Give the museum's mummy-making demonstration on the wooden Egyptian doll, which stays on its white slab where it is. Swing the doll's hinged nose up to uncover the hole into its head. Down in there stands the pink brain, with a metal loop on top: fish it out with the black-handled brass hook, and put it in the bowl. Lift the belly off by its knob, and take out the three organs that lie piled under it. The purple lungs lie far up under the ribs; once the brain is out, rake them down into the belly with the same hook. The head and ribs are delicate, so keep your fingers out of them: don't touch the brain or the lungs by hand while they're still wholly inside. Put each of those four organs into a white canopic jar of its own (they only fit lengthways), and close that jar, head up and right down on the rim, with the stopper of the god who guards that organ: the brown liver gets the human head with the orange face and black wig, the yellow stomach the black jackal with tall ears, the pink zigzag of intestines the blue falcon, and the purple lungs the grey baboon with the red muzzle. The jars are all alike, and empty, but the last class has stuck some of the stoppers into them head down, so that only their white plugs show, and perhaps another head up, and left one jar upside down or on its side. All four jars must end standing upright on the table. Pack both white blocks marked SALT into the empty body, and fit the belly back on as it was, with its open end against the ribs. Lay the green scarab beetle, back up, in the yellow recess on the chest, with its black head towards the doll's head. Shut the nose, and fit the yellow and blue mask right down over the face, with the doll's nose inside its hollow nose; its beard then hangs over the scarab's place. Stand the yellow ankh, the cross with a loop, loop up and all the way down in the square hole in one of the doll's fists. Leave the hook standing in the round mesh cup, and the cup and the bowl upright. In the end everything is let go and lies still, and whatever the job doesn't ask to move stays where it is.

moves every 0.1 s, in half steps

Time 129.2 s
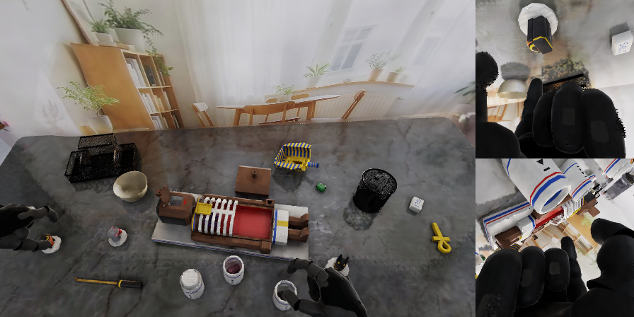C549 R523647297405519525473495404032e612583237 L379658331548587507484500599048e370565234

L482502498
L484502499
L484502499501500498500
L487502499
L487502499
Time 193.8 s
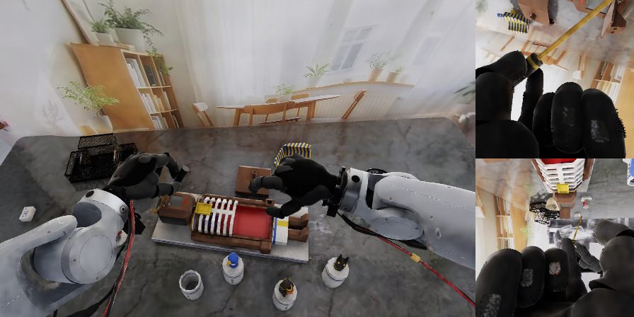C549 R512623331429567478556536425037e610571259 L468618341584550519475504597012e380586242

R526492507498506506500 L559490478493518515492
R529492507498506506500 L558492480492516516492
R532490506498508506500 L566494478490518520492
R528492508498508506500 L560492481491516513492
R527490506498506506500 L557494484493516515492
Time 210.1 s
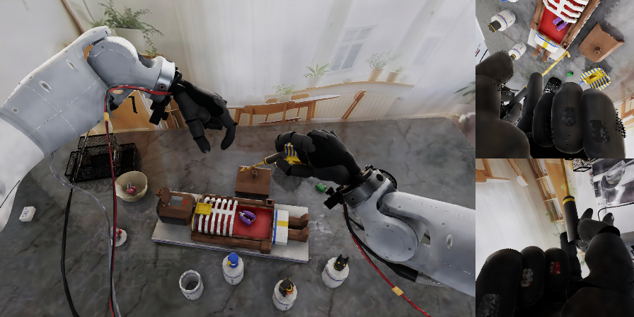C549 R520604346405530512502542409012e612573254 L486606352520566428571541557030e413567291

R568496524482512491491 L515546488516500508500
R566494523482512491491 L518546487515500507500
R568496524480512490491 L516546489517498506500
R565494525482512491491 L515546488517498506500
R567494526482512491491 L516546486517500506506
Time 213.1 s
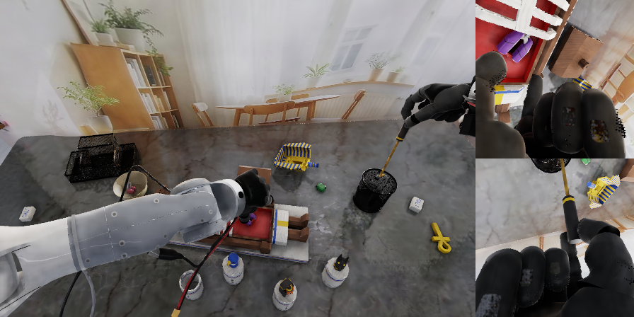C549 R596609375429570508457466416012e613558260 L504655345497600495557506582039e413589280

R511506502 L502510497
R504504500 L500506496
L498504499
hold
hold
hold
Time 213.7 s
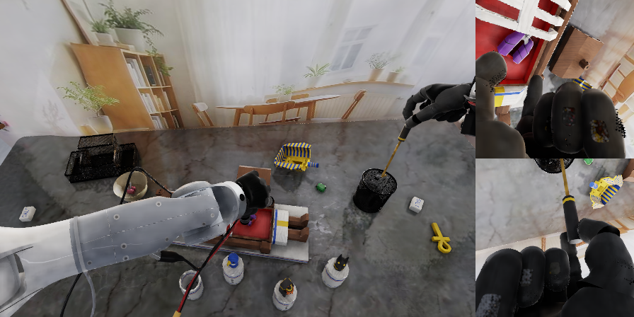C549 R597610376430571508457466417012e612559261 L505656345497600496556505582039e413589280

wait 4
R501522498499502502492
R503542499
R501564498
R499570497
R499570497
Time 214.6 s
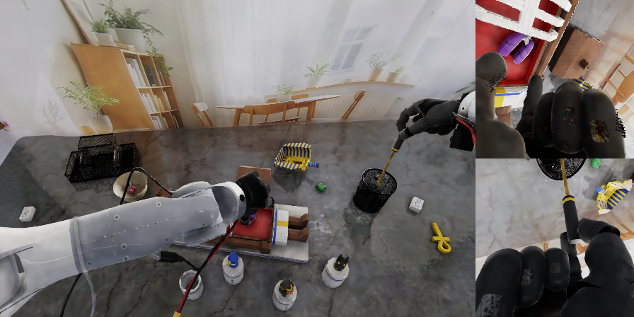C549 R598622376430571508456466417012e611562262 L505657345497600496556505582039e413589280

R500564496
R499548497
R499538497
R501532498
R501530498
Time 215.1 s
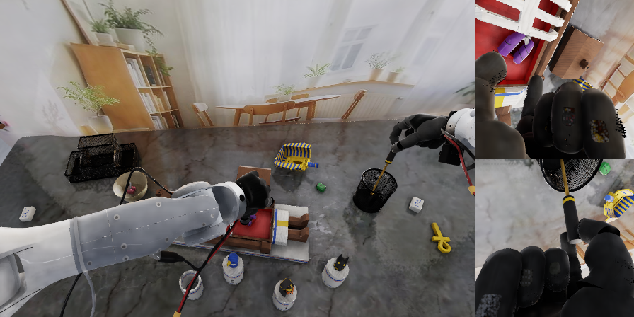C549 R598632376429570508456465417012e609565264 L505657345497600496556505582039e413589280

R501526498
R498520499
R501518498
R501514498
R501514498
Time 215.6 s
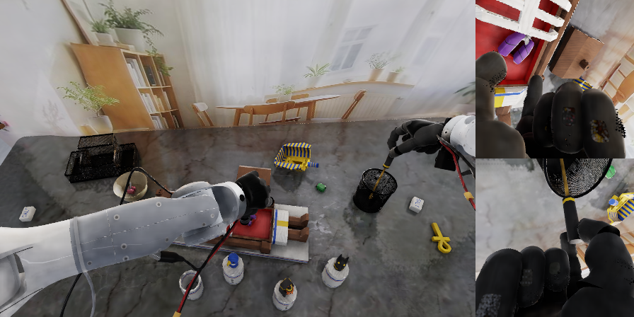C549 R598636376429570508456465417012e608567265 L505657345497600496556505582039e413589280

R500516500
R498514499
R499508497500500500526
R501502498500500500526
R501502498500500500516
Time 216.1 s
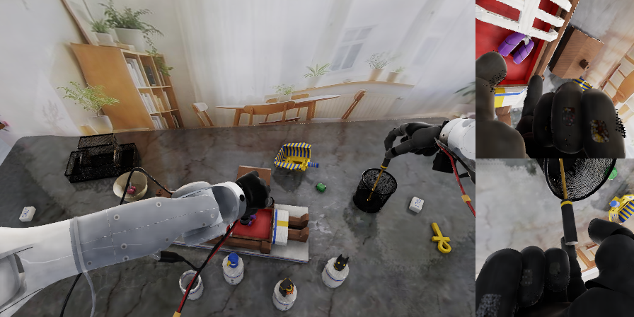C549 R598637376429570508456465417030e608568265 L505657345497600496556505582039e413589280

hold
hold
hold
hold
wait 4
L501514498500502500505
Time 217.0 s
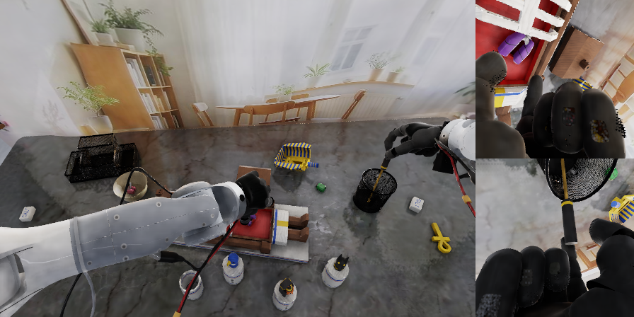C549 R598638376429570508456465417031e608568265 L505657345497600496557505582040e413589280

L501528498500502500505
L499534497
L501528498
L500522500
L501518498
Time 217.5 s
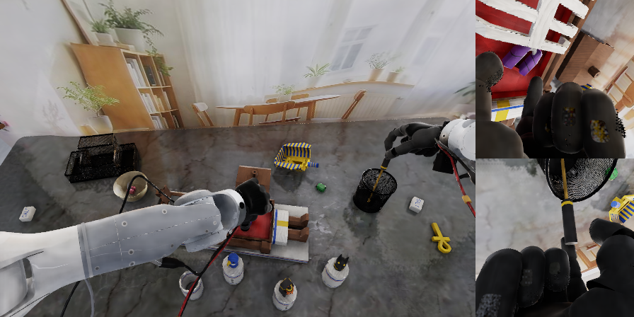C549 R598638376429570508456465417031e608568265 L505664344496600496557505582043e415591279

L500516500
L501510498
L500510500
L502510501
L502510501500500500489
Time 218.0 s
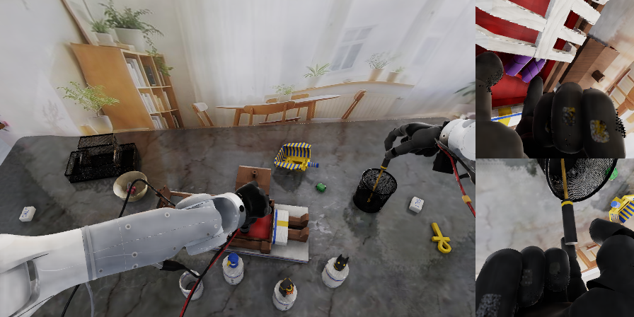C549 R598638376429570508456465417032e608568265 L505666345497600496557505582041e416592279

L500506500498500499489
L498506499498500499463
L498502499500500500467
L498502499499498502474
L498502499499498502474
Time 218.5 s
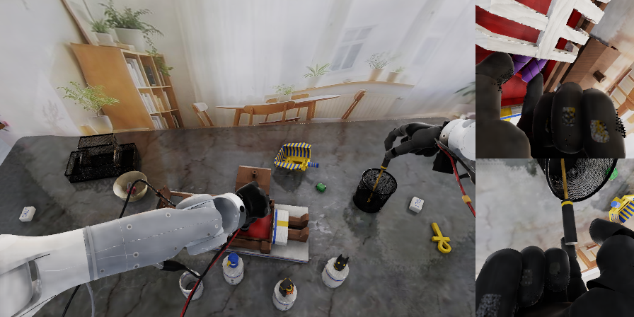C549 R598638376429570508456465417032e608568265 L505667345497600496557505582030e416593279

L498502499500500500474
hold
hold
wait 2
R499476502 L498494499
R499454502 L498484499
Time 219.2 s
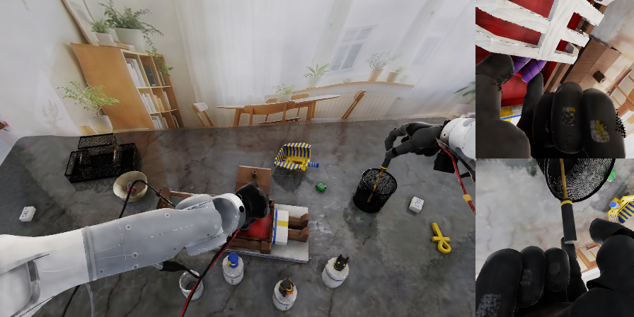C549 R598636375430571507456465417032e608567265 L504667344496600495557506582030e415592279

R500438504 L502448501
R500436504 L506412506
R500460504 L498410499498500489490
R500482504 L490428486491500480490
L474460474486498474490
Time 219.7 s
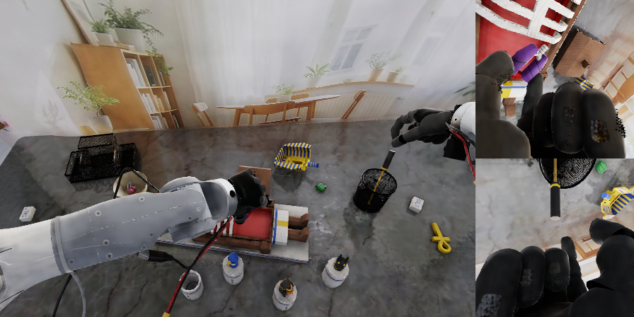C549 R598627376430571508456465417032e610564263 L502652341505599489557507582030e407588277

L471478467484498469490
L464492460481496467490
L464490460481496467490
L464488463483498468490
L463488465481498467490
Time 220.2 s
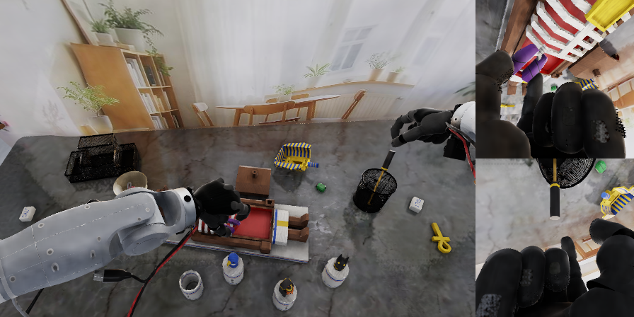C549 R598627376429570508456465417032e610564263 L493650330534590472557504582030e393587266

L463490465481496467490
L463492465483496468490
L464492463483496468490
L462494464480496468490
L460494465480496468490
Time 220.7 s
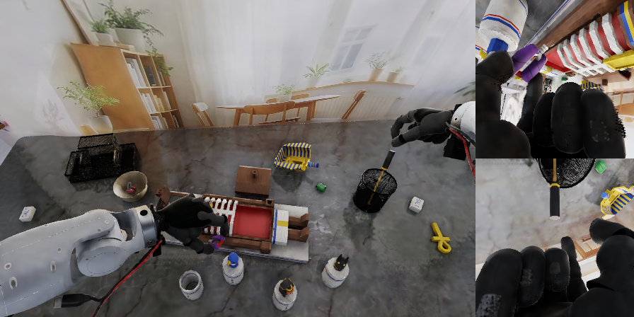C549 R598627376429570508456465417032e610564263 L484648319559569458556503583030e385585255

L460494465482496469490
L462494464482496469490
L462496464481496467490
L476498482489496481490
L479500484490496486490
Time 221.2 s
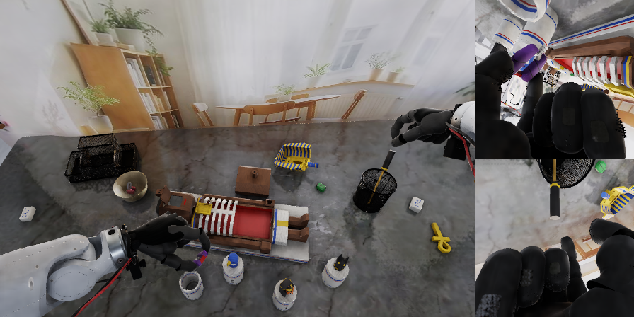C549 R598626376429570508456465417032e610564263 L476647310574545450555502584030e381585249

L481490481490498479490
L475498479489498481490
L485500490495498490490
L490498494496498491490
L491494492495498490490
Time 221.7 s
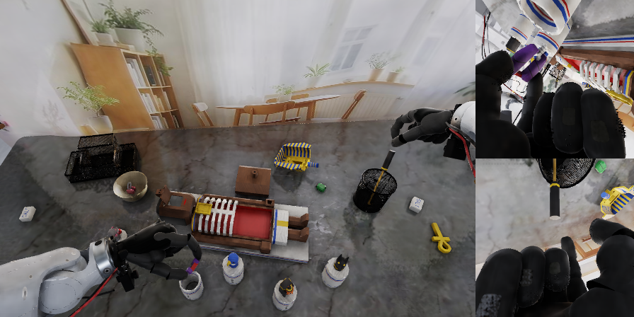C549 R598626376429570508456465417032e610563263 L472647306580532448554502584030e381585247

L489496491495498490490
L489496491495498490490
L490496494495498490490
L490496494496500491490
L492496495495498492490
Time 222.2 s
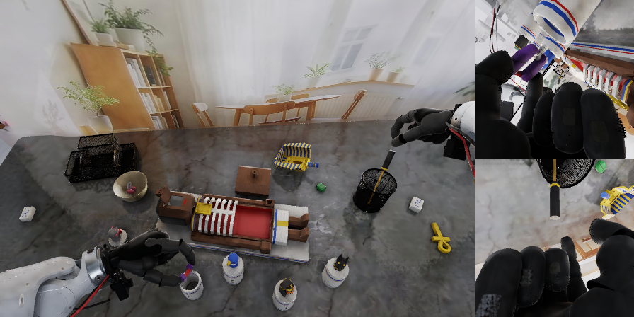C549 R598626376429570508456465417032e610563263 L469646303582522447554502584030e380585245

L497496501
L499496502
L500494504
L500496504
L502494504
L502494504
L502496504
L500498504
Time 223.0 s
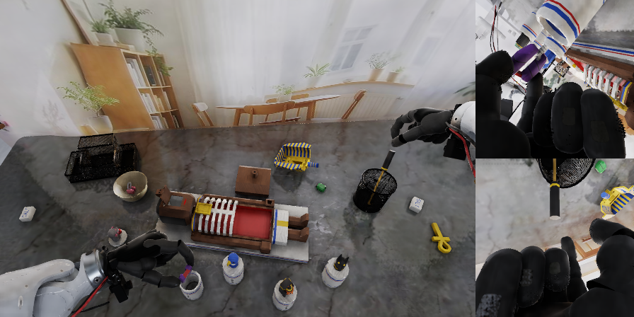C549 R598626376429570508456465417032e610563263 L469646303583521448553502585030e380586245

hold
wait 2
L502508501496502500490
L501518503490502501490
L500524500493500503490
L498526499
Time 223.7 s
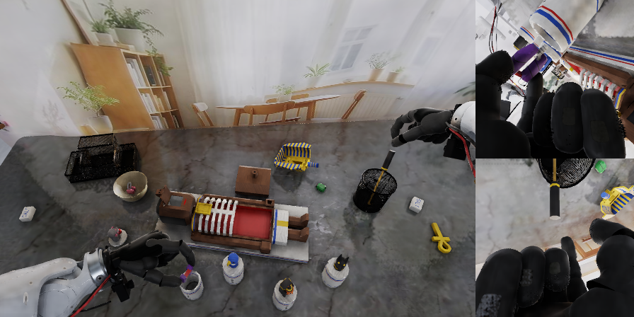C549 R598626376429570508456465417032e610563263 L469648303582519447554505584030e382587246

L499528497
L499528497
L499524497
L499514497
L499512497
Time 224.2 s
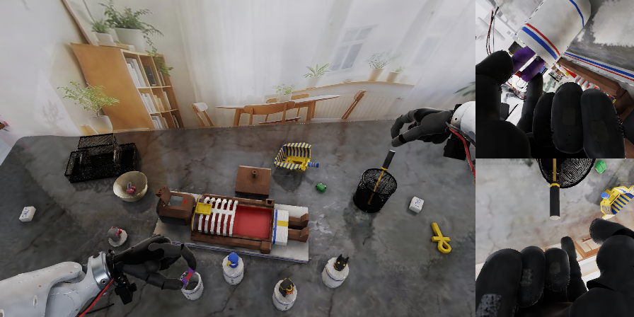C549 R598626376429570508456465417032e610563263 L469654304582519447553505584030e384590247

L499514497
L499518497
L499518497
L500514496
L500508496498500499519e502498511
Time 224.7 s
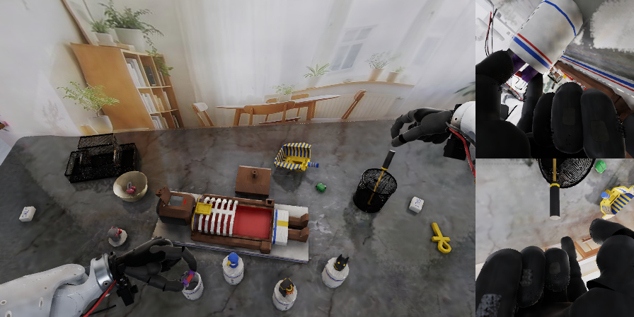C549 R598626376429570508456465417032e610563263 L469657304582519447553505584030e386592247

L499504497498500499519e501496510
L500504500499502502514
hold
hold
hold
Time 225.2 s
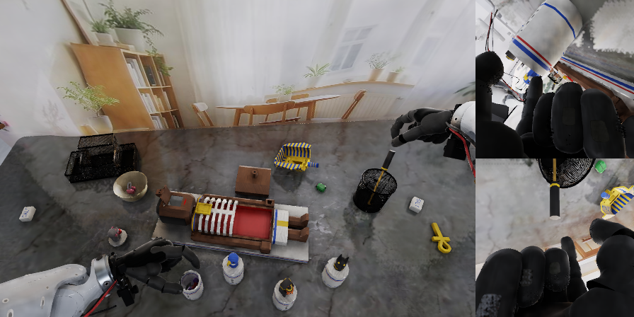C549 R598626376429570508456465417032e610563263 L469657303582519446554506584043e385590249

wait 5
L500470500
L500438500
L478452512504490512500
L459482524505480525500
L448500526503478528500
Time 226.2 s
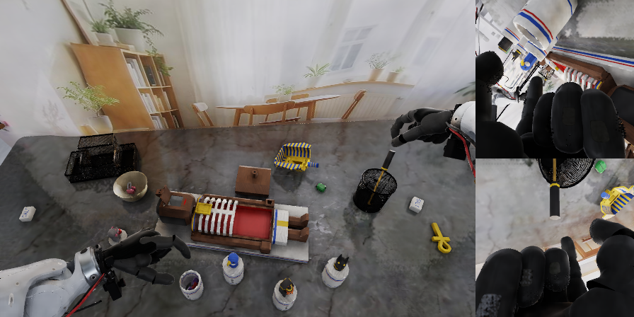C549 R598626376429570508456465417032e610563263 L463650307584530455544510589043e378581245

L451502525504478527500
L452506526504478527500
L452506526503478528500
L452506526503478528505
L452504526503478528505
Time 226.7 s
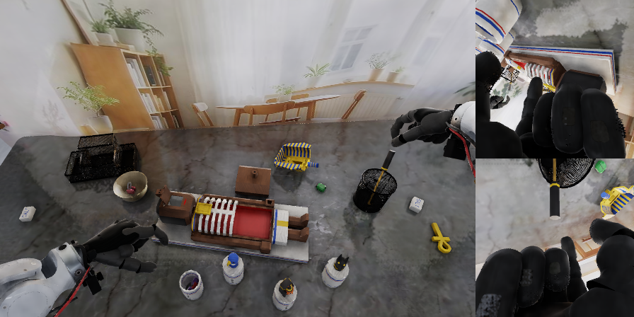C549 R598626376429570508456465417032e610563263 L450653315581553474521516597045e373573240

L452506526503478528500
L452504526504478527500
L452504526504478527500
L454506528503478528500
L453506529503478528500
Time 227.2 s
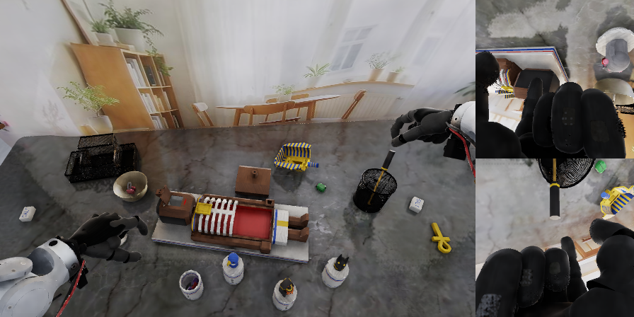C549 R598626376429570508456465417032e610563263 L437656322568573492495515599046e371568238

L453504529503478528500
L453504529505478529500
L455504530506478528500
L478502517503488514500
L481502514501490513500
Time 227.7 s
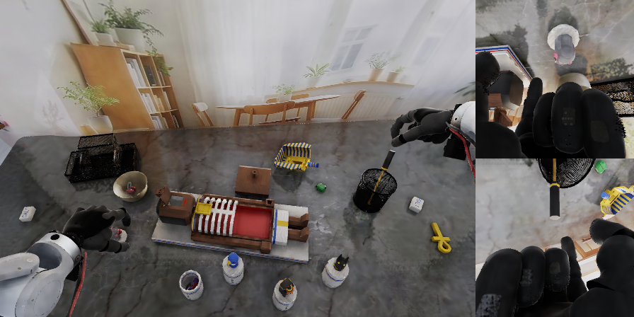C549 R598626376429570508456465417032e610563263 L427657328552585504477509597046e371568239

L472504518503486518500
L475502520502488515500
L489502510502494508500
L487502509502494508500
L485504509501492510500
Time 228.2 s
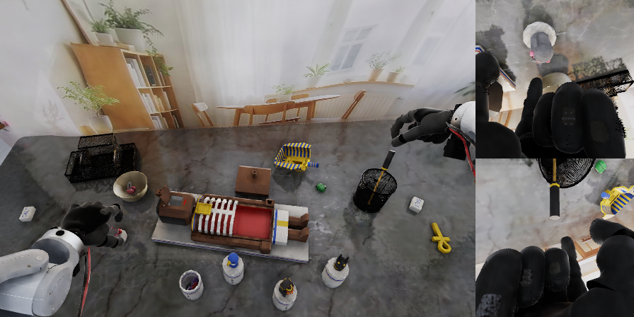C549 R598626376429570508456465417032e610563263 L421658332539591510466504594046e372570240

L486502510502492508500
L487502509501494506500
L487502506500494507500
L486502507500494507500
L490502508500496507500
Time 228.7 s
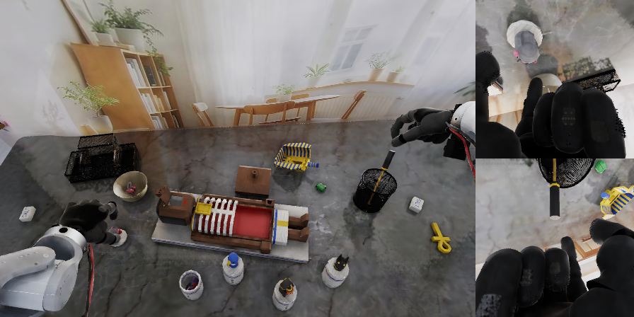C549 R598626376429570508456465417032e610563263 L417659334533594513461501592046e373572242

L491502506501496506500
hold
hold
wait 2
L498516499
L499530497
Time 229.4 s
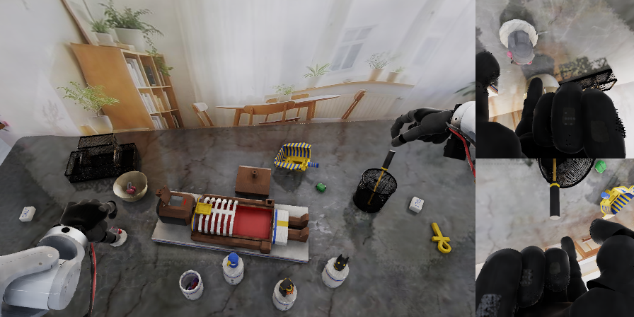C549 R598626376429570508456465417032e610563263 L417661334531594514460500592046e374573242

L500526496
L499522497
L500520500
L501522498
L501518498
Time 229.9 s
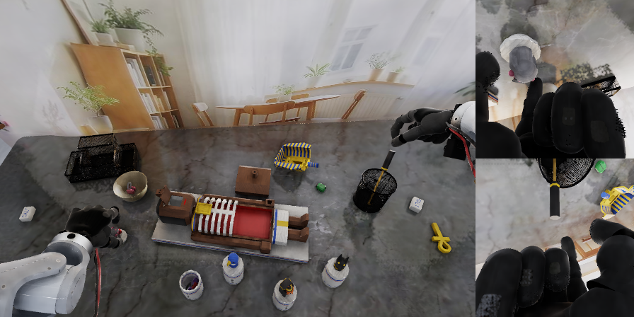C549 R598626376429570508456465417032e610563263 L417666334531594514460500592047e375576243

L500516500
L500514500
L501514498
L501514498
L501510498500500500460
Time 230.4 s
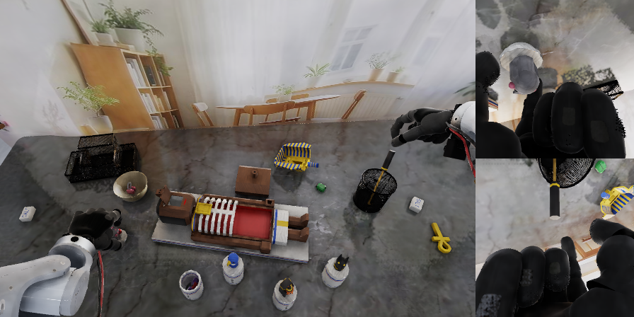C549 R598626376429570508456465417032e610563263 L417669334531594514460500592036e376578244

L498504499500500500460
L498500499500500500477
L498500499498500499478
L498500499498500499478
hold
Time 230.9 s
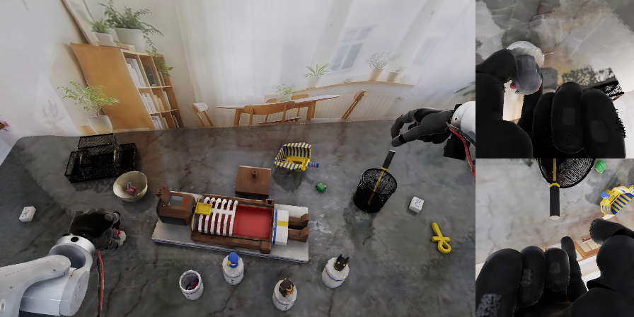C549 R598626376429570508456465417032e611563262 L417669334532594514460500592026e376578244

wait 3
R516500489498500485505 L500492500
R534500477495500471505 L500482500
R536498473494498468507 L502454501
R531498477494498468506 L502432504
R520498484495498478500 L504438509
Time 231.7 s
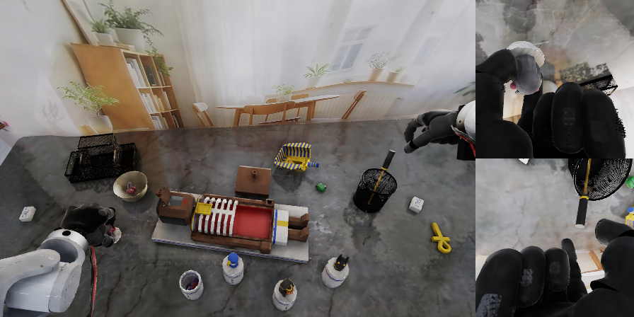C549 R606627371449586504449473418039e613560259 L416661333531594512459502591026e373573242

R521496482495498478506 L524446496504508500490
R533498478493498470506 L541448481502514501490
R521498482497498479500 L534462484500512500490
R516500486497498482506 L541478481503514499490
R524502482495498478505 L556488472503520499490
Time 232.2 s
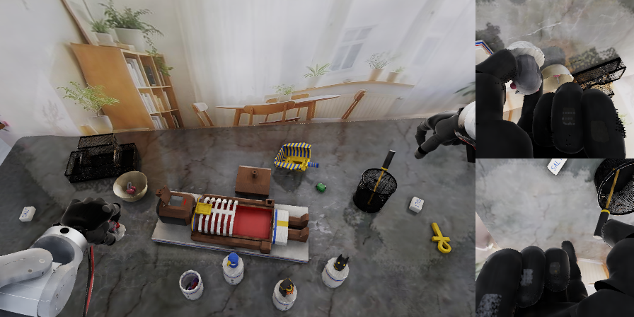C549 R612626366468595500445481419048e615558257 L425652329532594510470500595026e371568240

R524500482495500478500 L567490462499522497490
R514498490497500486500 L539494475498514499490
R512508489497498486505 L540494478500514500490
R521516485497498479505 L553490472503518499490
R525524480495500475500 L569490463501522498490
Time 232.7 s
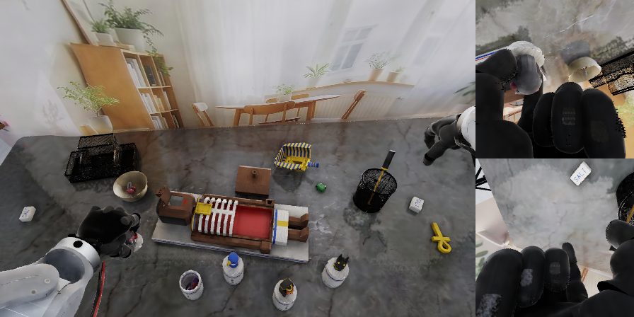C549 R618628363485599497442489419052e615557256 L437651321533594505485500599025e371568240

R514516485495500485500 L544494476498514499490
R508538488496498491500 L543492478499514497490
R512560489497498486500 L553488472503518499490
R514580483495498485500 L566490464501522498490
R508552488495498492500 L543494478499514497490
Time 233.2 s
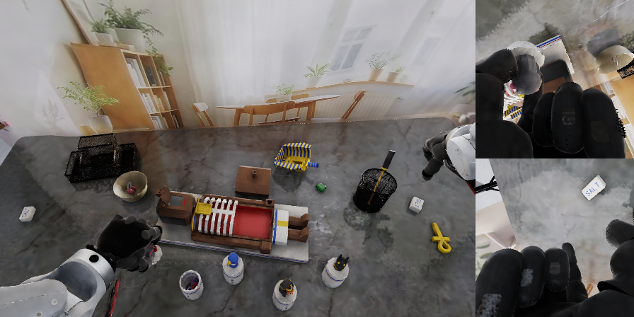C549 R621639360497600495442494419052e614560257 L450649314534594499500501600025e372569240

R509550489495500492500 L542492479501514498490
R512560493498500489500 L554490471502518501490
R509574487496500488500 L565488465499520497490
R508552488495500492500 L545490479499514497490
R505542492497498493500 L534492484501512498490
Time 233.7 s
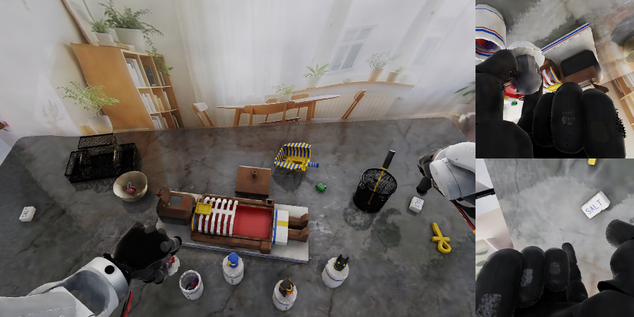C549 R624651359504600493442497419052e611565260 L460648308534594495513501599025e373571242

R508538495500498493500 L534492484503512499490
R504540490497500493500 L534494484501510498490
R504532493496500495500 L529494488501508498490
R502526497 L524494489501508498490
R502522497499498497500 L520494491500506500490
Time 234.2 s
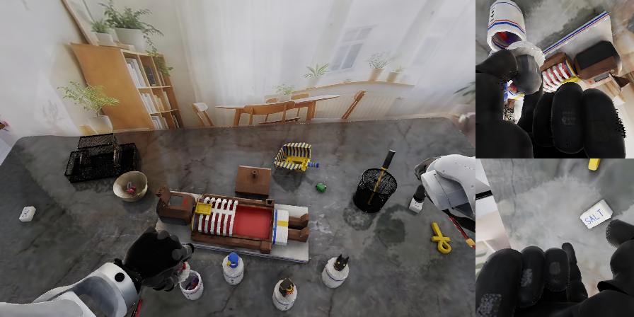C549 R625658358508599492442499419052e609568262 L466647304533594492520501598025e373573243

R503520495500500496500 L516494494500506500490
R503518495 L518494495501506498490
R502518497498498496500 L518494495
R502518497 L519494493501506498490
R499512497 L512496496
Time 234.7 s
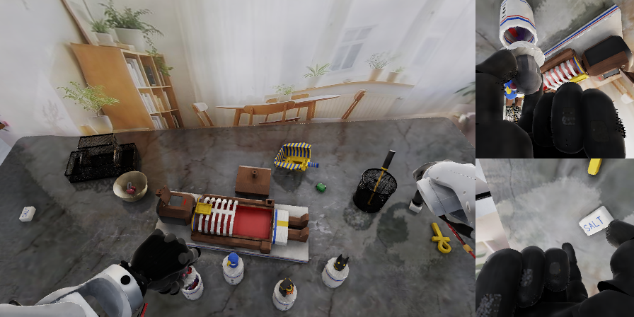C549 R626662357511599492442500419052e608570263 L470646302533594490524501597025e374573244

R499506497 L504496500
L503496502
L503498502
L503498502
L503498502
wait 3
L500504500
L501510498502500501490
L502514497
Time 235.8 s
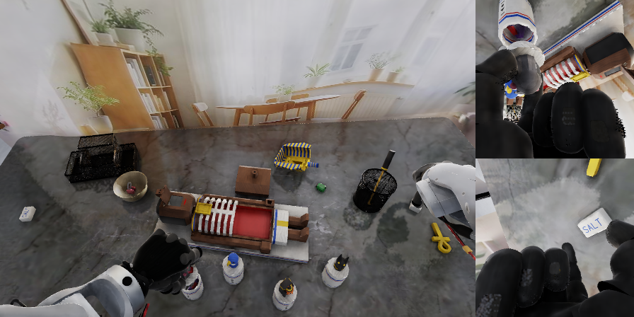C549 R626662357511599492442500418052e608570263 L470647303533594492525500597025e374574244

L503516495
L502514497503500499490
L502514497
L500518496
L499518497
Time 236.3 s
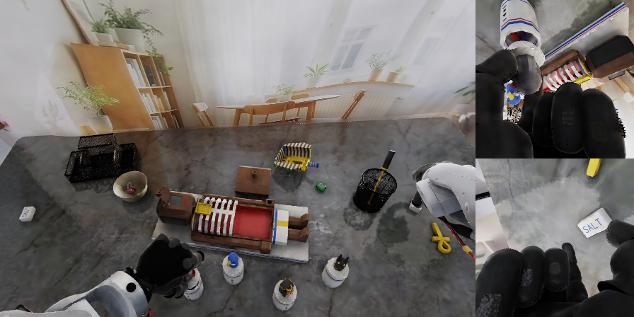C549 R626662357511599492442500418052e608570263 L471650302533594493525498597025e375576245

L498514499
L498514499
L501516498
L499512497
L499512497
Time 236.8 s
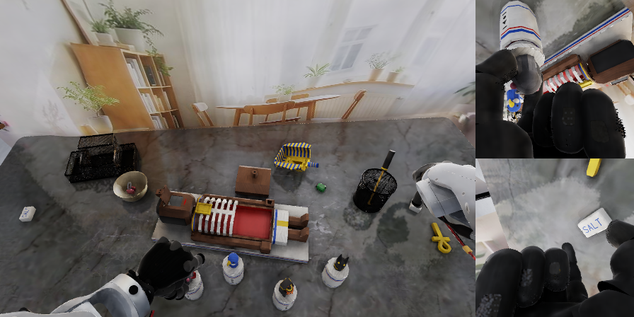C549 R626662357511599492442500418052e608570263 L471653302533594493525498597025e376578245

L499514497
L499512497
L501506498499500502524
L500502500500500500524
L498502499498498499518
